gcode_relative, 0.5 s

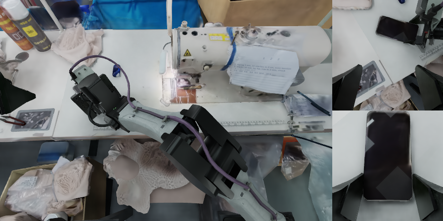R 425 252 20, 62 61 -50, 71 -71 2, 76. L 356 383 204, 71 -42 -57, -50 -87 2, 87. Camera 99 16 569, 44 -3 -90, -3 -100 1

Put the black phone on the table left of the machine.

T1 G91 G1 X2.1 Y-1.2 Z-1.7 A0.0 B0.0 C0.0 S35.6
T2 G91 G1 X0.0 Y0.0 Z0.0 A0.0 B0.0 C0.0 S87.0
